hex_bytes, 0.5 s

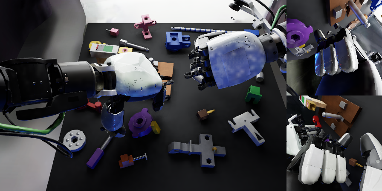R 117 397 349, -22 95 21, 90 12 41, 16, tips 40 93 66, 43 51 71, 23 74 5, 38 72 -9, 49 71 -26. L -23 433 244, 32 85 -42, 80 -1 59, 73, tips 30 -121 77, 31 -22 80, 17 -76 7, 31 -76 -4, 42 -80 -24. Camera 463, -2 83 56, 100 3 0

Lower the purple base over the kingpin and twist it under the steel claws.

800800800800800800C4380080080080080080080080080080080080080080080080D7F988D7FF8177EEA8C8108497FD80F7BA7F9800800800800800800800800800
